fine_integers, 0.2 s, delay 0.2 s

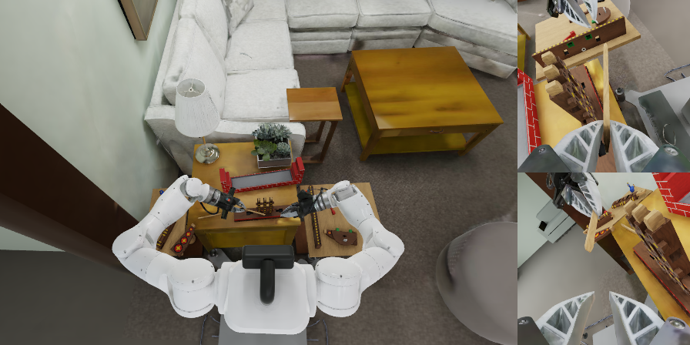R 358 -100 185, -15 90 -41, 76 -17 -63, 22. L 388 95 193, -5 -71 -70, -94 27 -21, 5. Camera -98 8 1389, 50 1 -87, 0 -100 -1
35807,-10028,18503,-17891,-9389,-4057,2189,38750,9544,19308,14281,-20817,8343,491

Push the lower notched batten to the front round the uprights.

37954,-9446,16231,-17796,-11634,-4779,2166,39924,13664,14495,16416,-18968,7995,0
